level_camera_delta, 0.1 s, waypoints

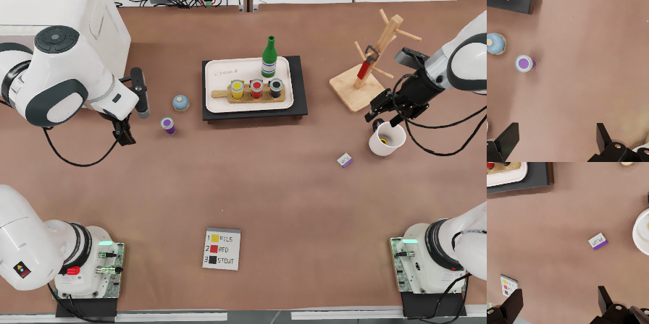R 359 775 406, -41 89 -19, 91 42 5, 87. L -323 775 392, 0 100 0, 25 0 -97, 88. Camera 1037, -1 94 35, 100 2 0

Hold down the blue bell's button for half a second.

R500500501499500500501 L501501502500500500499
